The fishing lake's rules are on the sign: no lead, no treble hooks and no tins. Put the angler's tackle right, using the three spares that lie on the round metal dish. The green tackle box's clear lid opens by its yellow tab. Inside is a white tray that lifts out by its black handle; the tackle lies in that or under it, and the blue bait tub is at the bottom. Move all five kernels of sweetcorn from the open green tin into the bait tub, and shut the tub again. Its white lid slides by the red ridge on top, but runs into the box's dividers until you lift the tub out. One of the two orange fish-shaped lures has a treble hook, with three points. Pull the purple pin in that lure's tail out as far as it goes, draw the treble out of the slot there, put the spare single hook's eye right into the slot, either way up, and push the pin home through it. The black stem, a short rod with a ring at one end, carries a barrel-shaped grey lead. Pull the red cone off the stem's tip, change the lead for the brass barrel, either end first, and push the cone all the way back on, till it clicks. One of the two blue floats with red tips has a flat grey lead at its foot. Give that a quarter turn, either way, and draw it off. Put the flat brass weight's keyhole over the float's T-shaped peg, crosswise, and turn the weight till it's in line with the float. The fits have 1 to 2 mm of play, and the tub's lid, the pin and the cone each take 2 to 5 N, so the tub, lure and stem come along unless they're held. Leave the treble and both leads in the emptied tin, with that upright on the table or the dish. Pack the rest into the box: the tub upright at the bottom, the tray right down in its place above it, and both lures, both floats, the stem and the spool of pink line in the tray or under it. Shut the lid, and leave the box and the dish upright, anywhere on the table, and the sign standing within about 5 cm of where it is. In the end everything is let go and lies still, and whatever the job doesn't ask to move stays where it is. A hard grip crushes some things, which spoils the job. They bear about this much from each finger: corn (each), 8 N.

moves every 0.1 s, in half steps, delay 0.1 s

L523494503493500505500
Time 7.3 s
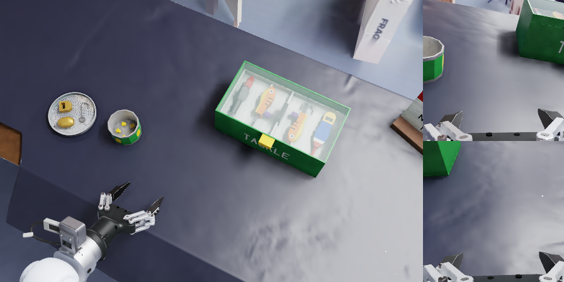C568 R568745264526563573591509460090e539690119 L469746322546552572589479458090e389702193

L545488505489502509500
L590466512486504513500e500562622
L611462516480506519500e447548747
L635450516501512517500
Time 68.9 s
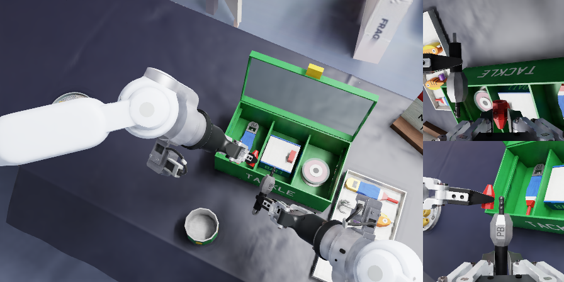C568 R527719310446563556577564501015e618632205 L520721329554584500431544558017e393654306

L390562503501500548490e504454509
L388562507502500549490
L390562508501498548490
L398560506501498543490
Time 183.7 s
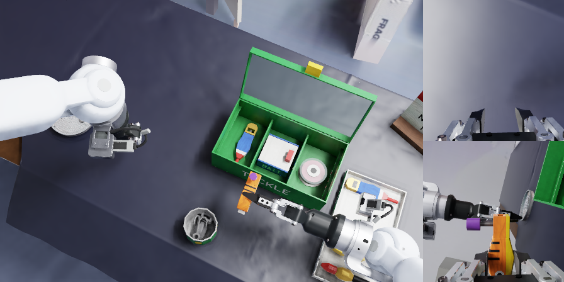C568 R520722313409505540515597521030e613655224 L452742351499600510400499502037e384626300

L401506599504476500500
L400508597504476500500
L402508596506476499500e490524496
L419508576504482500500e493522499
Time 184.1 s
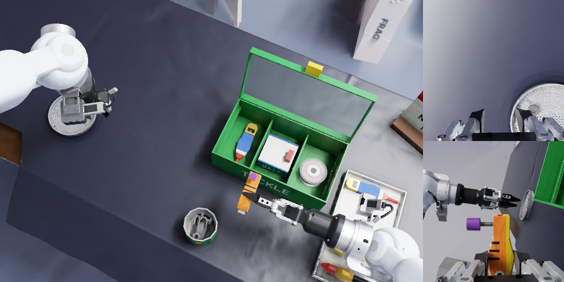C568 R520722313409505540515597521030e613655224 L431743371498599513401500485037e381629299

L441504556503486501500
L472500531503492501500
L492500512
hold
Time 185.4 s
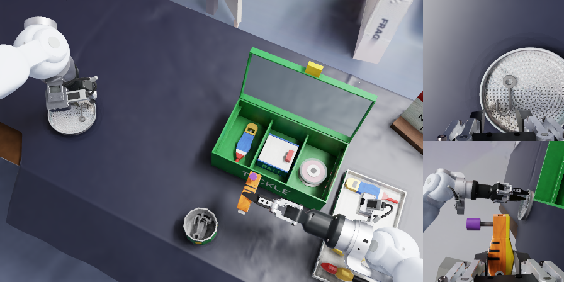C568 R520722313409505540515597521030e613655224 L427752379500599515401502488037e384633301

L490518496
L486520493e509494507
L486522493e512492508
L486520493
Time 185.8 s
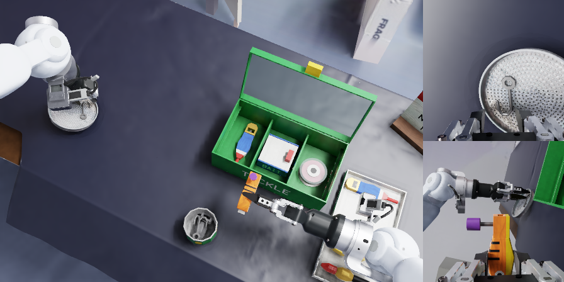C568 R520722313409505540515597521030e613655224 L428752379501599515401502489037e384633302

L500500500500500500500
hold
L499500498
hold
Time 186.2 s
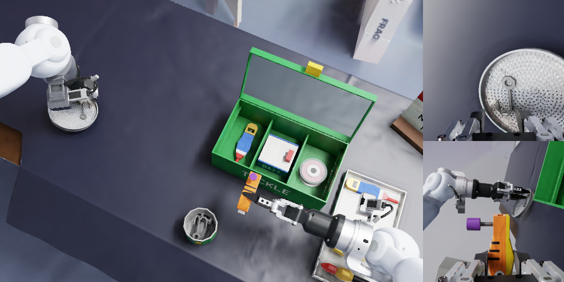C568 R520722313409505540515597521030e613655224 L428752379501599515401502489037e385632302

hold
hold
hold
hold
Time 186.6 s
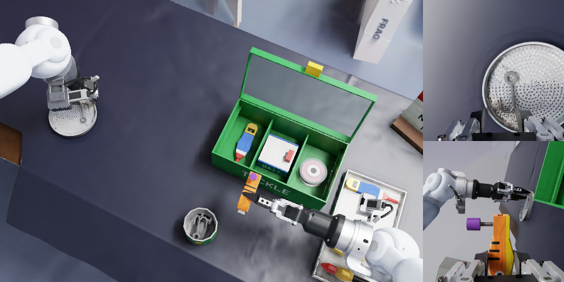C568 R520722313409505540515597521030e613655224 L428752379500599515401502489037e384631301

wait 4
L498482496
L498464494
L493456490499500503500
L487458486
L493474490
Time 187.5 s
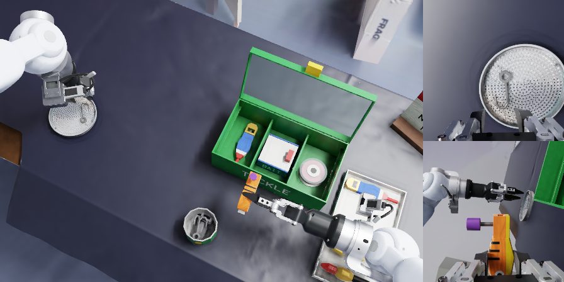C568 R520722313409505540515597521030e613655224 L426744377499599515401500489037e382630300

L496492495
hold
hold
hold
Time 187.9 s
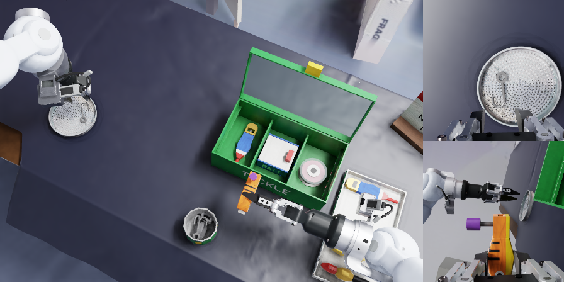C568 R520722313409505540515597521030e613655224 L425743377499599515401501488037e381629299

hold
L500516500498492501489
L499532503498484501489
L496540502498488501492
L494536501
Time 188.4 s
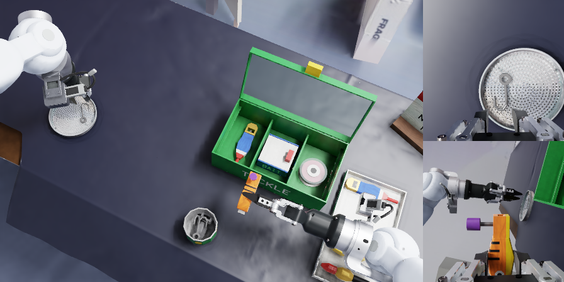C568 R520722313409505540515597521030e613655224 L426748377498599514402501482027e383630300

L496520502
L496508502
hold
hold
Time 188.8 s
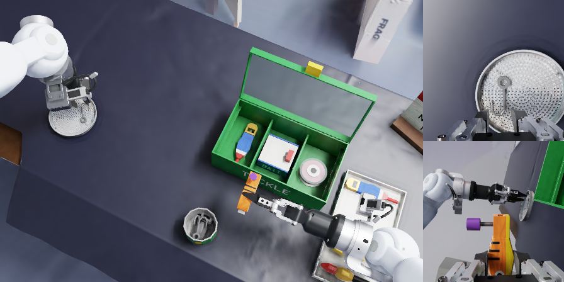C568 R520722313409505540515597521030e613655224 L425750377498599513402501481027e384631301

hold
L501508502
L502512504501500502500
L502512504
L502512504
L499512503
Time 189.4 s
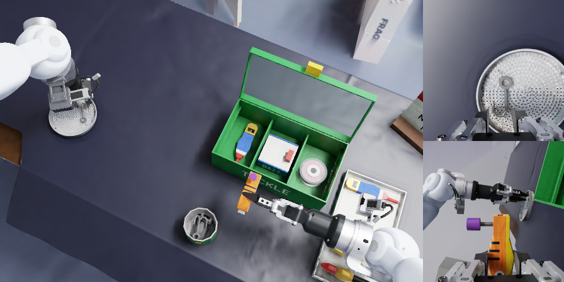C568 R520722313409505540515597521030e613655224 L426752378497599514402500481027e385632302

L499512503
L498510501
L498508501
L498508501
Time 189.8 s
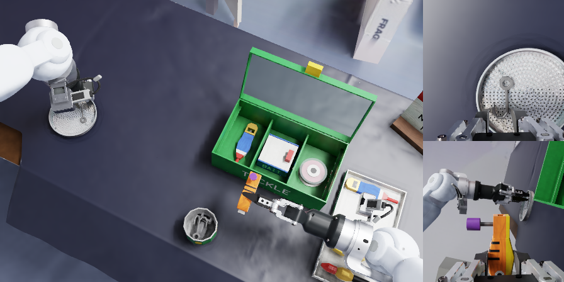C568 R520722313409505540515597521030e613655224 L425754378497599514402500481027e386632302

L500508500
L500506500
L500500500
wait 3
L500500500500500500483
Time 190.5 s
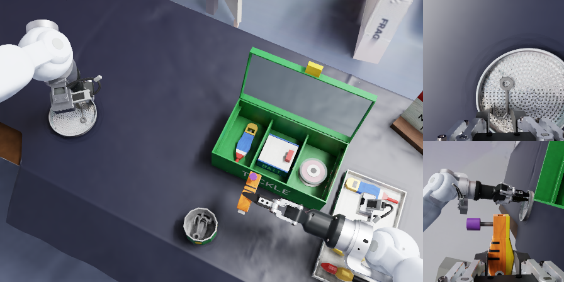C568 R520722313409505540515597521030e613655224 L426754378497599514402500481023e386632303

L500500500500500500483
L500500500500500500488
L500500500500500500490
L500500500500500500490
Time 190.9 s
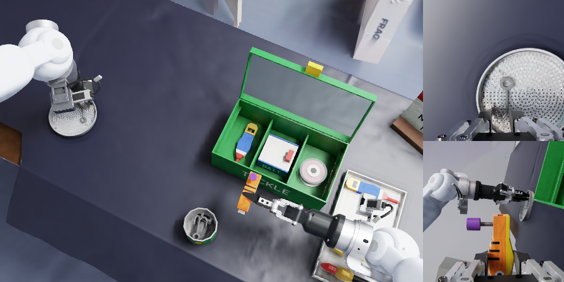C568 R520722313409505540515597521030e613655224 L426754378497599514402500481020e386632302

L500500500500500500490
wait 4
L500480500
L500460500
L513442499
L526438495501504497490
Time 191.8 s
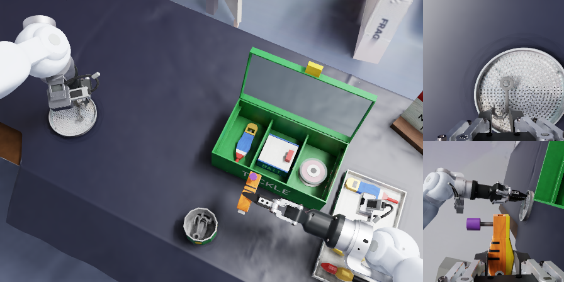C568 R520722313409505540515597521030e613655224 L426747377497599513402499481020e384630301

L563450484505510496490
L589462475507514497490
L612468463507518497490
L622464461507520497490
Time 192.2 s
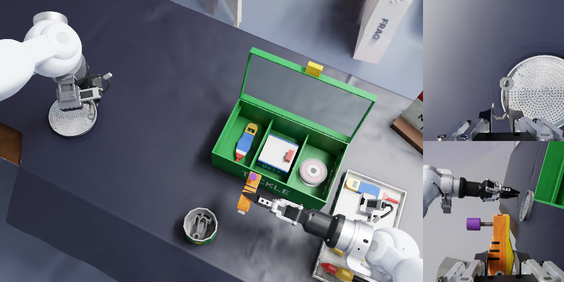C568 R520722313409505540515597521030e613655224 L443740372499598518401501490020e385627301

L625464457507520497490
L625464457507518497490e528498519
L625466457507520497490e533502521
L625468456507520495490
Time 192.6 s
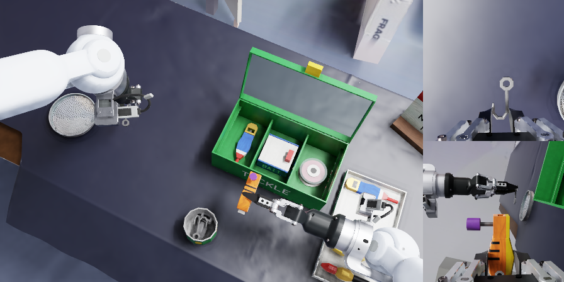C568 R520722313409505540515597521030e613655224 L463734365503597523400502501020e391625305

L622468454506520498490
L621468457506518498490
L624464460507518497490e557498528
L620464460507520497490e559504527
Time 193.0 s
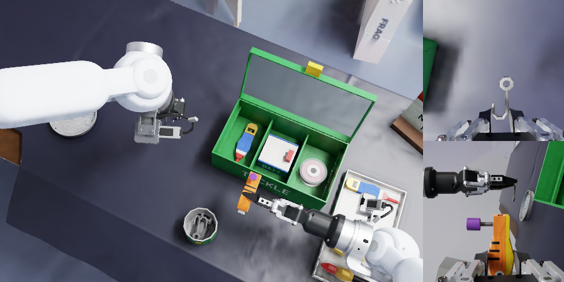C568 R520722313409505540515597521030e613655224 L490727356507596527401503515020e404623311

L622468454507520495490
L621468457507518497490
L620468455507518497490
L619468458507518497490
